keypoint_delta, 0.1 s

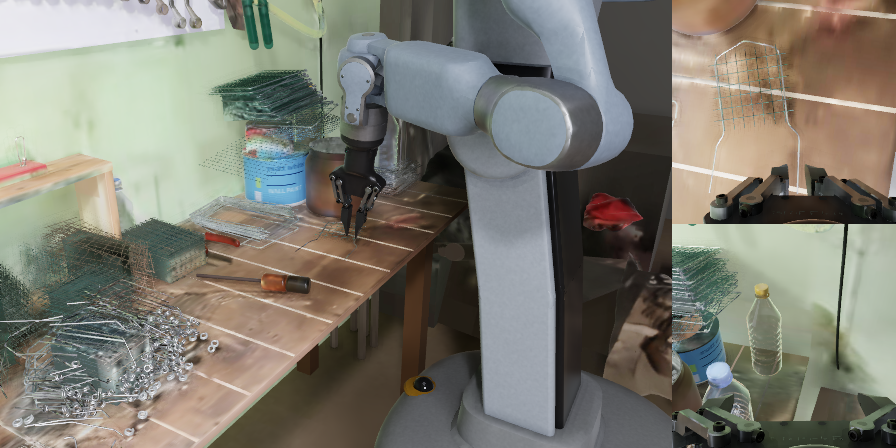R 210 216 1418, -76 61 22, 28 1 96, 103. L 29 442 1002, -7 98 16, 92 13 -38, 16. Camera 484, 0 39 92, 100 0 0

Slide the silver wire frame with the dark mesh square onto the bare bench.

L493511503505499497513503495
